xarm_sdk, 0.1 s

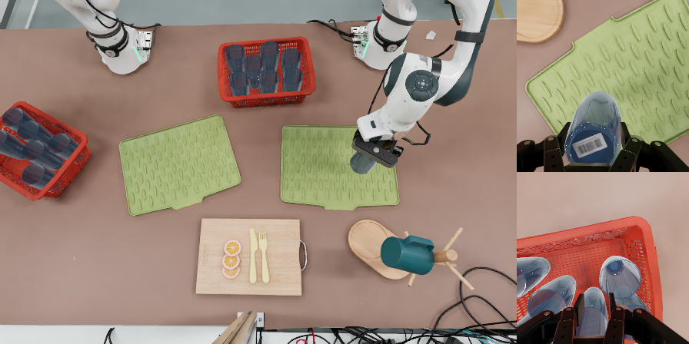R 435 -820 193, -2 1 -100, -62 -79 0, 36. L 490 386 134, 1 -2 -100, -55 -84 1, 66. Camera 891 64 1040, -35 -3 -93, 0 100 -3
right.set_servo_cartesian([434.8, -820.1, 192.9, 179.8, 1.5, -38.1])
right.set_gripper_position(345)
left.set_servo_cartesian([489.9, 385.9, 133.9, 179.4, -1.1, -33.3])
left.set_gripper_position(627)

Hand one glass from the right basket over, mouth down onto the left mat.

right.set_servo_cartesian([442.3, -831.4, 185.0, 180.2, 0.1, -38.0])
right.set_gripper_position(341)
left.set_servo_cartesian([477.4, 402.4, 121.7, 180.0, 0.3, -32.2])
left.set_gripper_position(240)
